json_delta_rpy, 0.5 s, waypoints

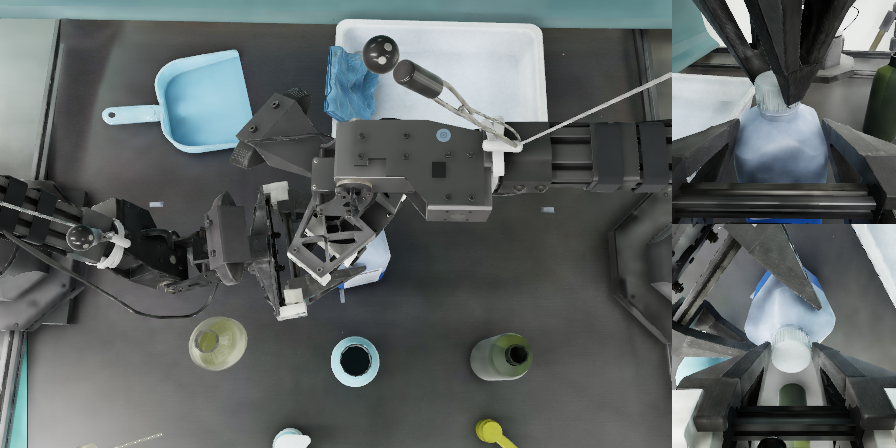R 5 -9 173, -1 -2 -100, 79 -62 1, 30. L 1 -3 134, 19 -98 -3, -98 -18 -2, 62. Camera -160 5 803, 26 1 -97, 2 -100 -1

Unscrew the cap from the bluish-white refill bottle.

{"right": {"position": {"x": -0.2, "y": 0.7, "z": 0.4}, "rotation": {"roll": 0.4, "pitch": 0.2, "yaw": 32.1}, "grip": 0.23}, "left": {"position": {"x": -0.2, "y": 3.3, "z": -8.6}, "rotation": {"roll": 1.7, "pitch": 0.7, "yaw": -0.2}, "grip": 0.80}}
